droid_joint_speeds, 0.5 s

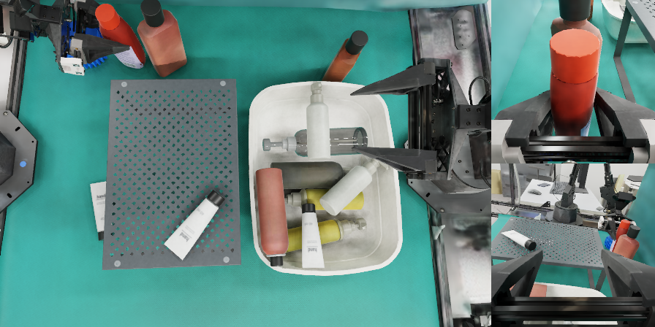R joints 0 -56 71 3 -12 -13, 7 -184 285, 2 100 -5, 99 -1 17, 65. L joints 70 9 57 -103 68 155, 221 192 112, 2 -96 -26, -100 -2 1, 33. Camera -127 -8 691, 18 -5 -98, 0 -100 5

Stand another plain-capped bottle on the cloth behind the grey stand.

[0.00, 0.00, 0.00, 0.00, 0.00, 0.00, 0.00, -0.01, 0.09, 0.00, -0.04, 0.01, 0.10, 1.00]
